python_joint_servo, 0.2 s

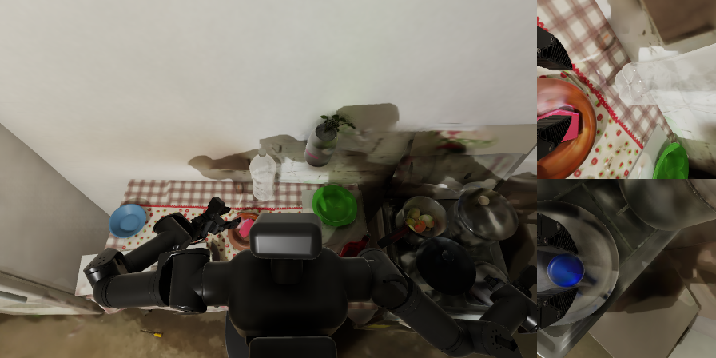R joints 42 -46 -49 -60 -55 36 15, 72 -838 109, 37 -40 -84, -74 -68 0, 40. L joints -7 67 -45 -115 46 20 -1, 382 187 119, 51 -51 -69, -71 -70 0, 55. Camera -155 39 1399, 49 -1 -87, -2 -100 -1
right.servo_j([0.739, -0.808, -0.863, -1.042, -0.966, 0.634, 0.262])
right.gripper.move(0.040)
left.servo_j([-0.125, 1.167, -0.793, -2.002, 0.807, 0.357, -0.011])
left.gripper.move(0.055)

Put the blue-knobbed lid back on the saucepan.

right.servo_j([0.739, -0.806, -0.863, -1.043, -0.966, 0.630, 0.262])
right.gripper.move(0.000)
